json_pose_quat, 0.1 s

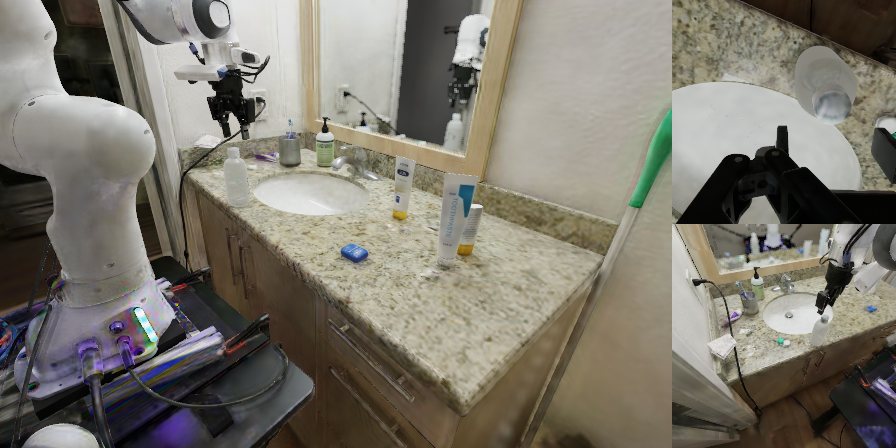R 395 238 193, 5 -1 -100, -23 97 -2, 64. Camera -77 -568 386, 65 61 -45, 68 -73 1
{"arm": {"position": [0.395, 0.238, 0.193], "rotation": [0.024, -0.117, 0.993, -0.007], "gripper": 0.064}}

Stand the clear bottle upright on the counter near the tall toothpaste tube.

{"arm": {"position": [0.381, 0.239, 0.190], "rotation": [0.001, -0.130, 0.991, -0.001]}}
